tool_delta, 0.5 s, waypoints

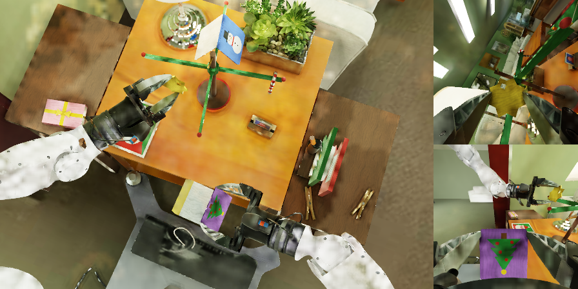R -6 1111 98, -88 29 37, 39 1 92, 95. L -113 1059 380, 82 0 57, 21 93 -30, 60. Camera 1336, 0 98 22, 100 0 0

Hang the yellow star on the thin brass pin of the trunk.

R500500500500500500459 L495499520510498502459
